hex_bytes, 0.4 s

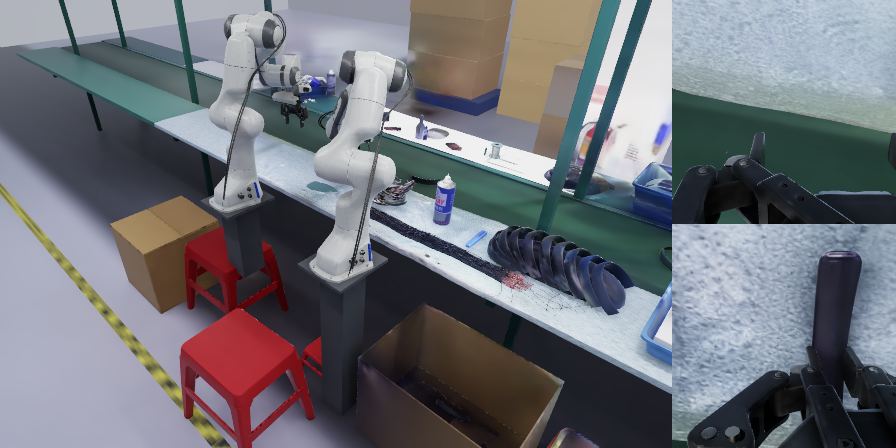R 68 919 1811, 0 100 1, -85 0 53, 22. L -209 814 2176, 0 100 0, -85 0 53, 88. Camera 1675, 0 54 84, 100 0 0

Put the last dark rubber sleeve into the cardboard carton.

8177BB4C97FC806808FF5800800800800800800000
